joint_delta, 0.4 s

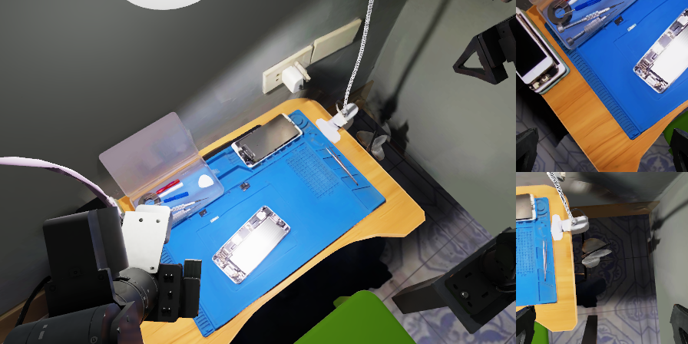R joints -13 75 91 -78 -6 -12, 280 -360 305, 48 -2 -88, 0 -100 2, 90. L joints -19 75 68 -60 4 16, 279 204 199, 35 -19 -92, -57 -82 -4, 90. Camera 130 129 707, 36 -23 -90, -53 -85 0

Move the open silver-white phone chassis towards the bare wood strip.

L412575474600497561500
